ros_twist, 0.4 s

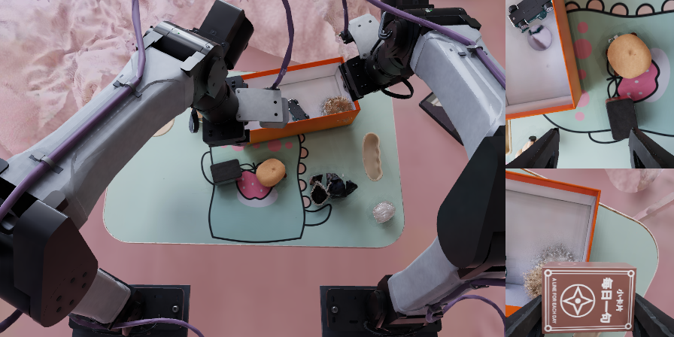R 416 -202 115, 31 5 -95, 39 -92 8, 56. L 302 28 142, 5 -27 -96, -100 -4 -4, 47. Camera 48 4 714, 30 0 -95, 1 -100 0

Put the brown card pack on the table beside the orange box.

right_twist: {linear: {x: 0.018, y: -0.076, z: -0.001}, angular: {x: 0.02, y: 0.01, z: 0.46}}
right_gripper: {position: 0.052}
left_twist: {linear: {x: 0.114, y: -0.086, z: -0.001}, angular: {x: -0.18, y: 0.00, z: -0.39}}
left_gripper: {position: 0.046}
